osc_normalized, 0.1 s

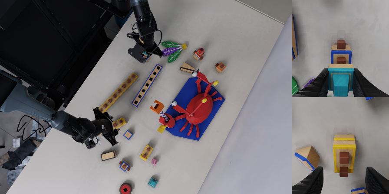R 298 -211 73, 15 30 -94, -90 44 0, 51. L 233 146 73, 0 1 -100, -100 9 0, 30. Camera 453 -195 964, -12 18 -98, 84 55 0

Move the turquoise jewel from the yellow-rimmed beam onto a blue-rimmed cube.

[0.000, 0.000, 0.000, 0.000, 0.000, 0.000, -0.03, -0.003, -0.003, -0.005, 0.003, -0.004, -0.007, 1.00]
